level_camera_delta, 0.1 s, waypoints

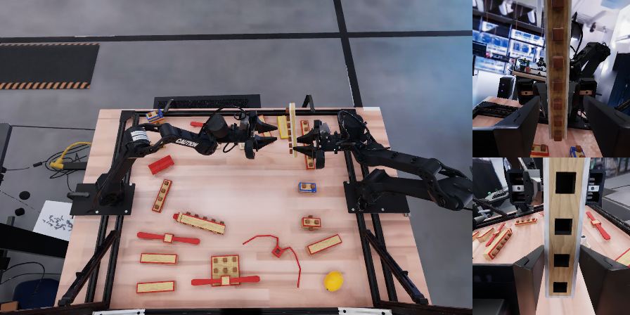R 207 855 444, -97 23 8, 13 23 96, 31. L 126 812 463, 98 -19 -8, -12 -23 -97, 44. Camera 1024, 0 91 42, 100 0 0

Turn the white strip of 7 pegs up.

R497500501500500501469 L500500500501500501499
